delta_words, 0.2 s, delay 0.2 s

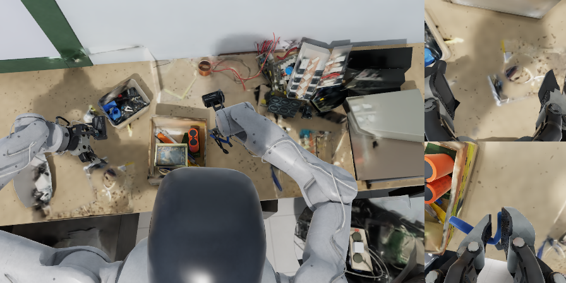R 55 1170 418, -10 97 22, 93 1 36, 10. L -342 1124 341, 56 82 11, 19 0 -98, 98. Camera 1306, 1 95 31, 100 -1 0

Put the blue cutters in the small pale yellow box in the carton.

R left 112 up 9 near 37 tipaway 5 ccw 14 tipleft 1 close 10 L right 0 close 1
